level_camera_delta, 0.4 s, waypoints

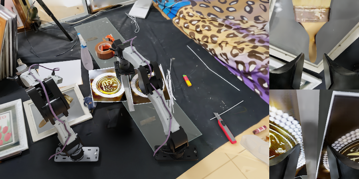R -49 1020 872, -3 98 19, 98 -1 21, 54. L -426 942 631, 17 95 25, 86 -2 -51, 39. Camera 1040, 0 79 61, 100 0 0

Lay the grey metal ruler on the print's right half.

R499497501501500500459 L500500500
